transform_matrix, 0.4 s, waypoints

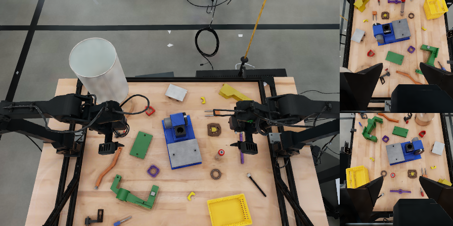R 3 -197 243, 0 45 -89, 100 -1 -1, 80. L 0 198 241, 0 -44 -90, -100 0 0, 80. Camera -271 15 1049, 40 1 -92, 1 -100 -1
right matrix: 0.009 1.000 -0.001 0.003 0.893 -0.008 0.449 -0.197 0.449 -0.005 -0.893 0.243; gripper: 0.080
left matrix: -0.005 -1.000 0.001 0.000 -0.900 0.004 -0.437 0.198 0.437 -0.003 -0.900 0.241; gripper: 0.080

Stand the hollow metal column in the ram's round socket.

right matrix: 0.006 1.000 -0.005 0.002 0.997 -0.006 0.077 -0.203 0.077 -0.005 -0.997 0.235
left matrix: -0.015 -1.000 0.001 -0.001 -0.998 0.014 -0.061 0.204 0.061 -0.002 -0.998 0.233
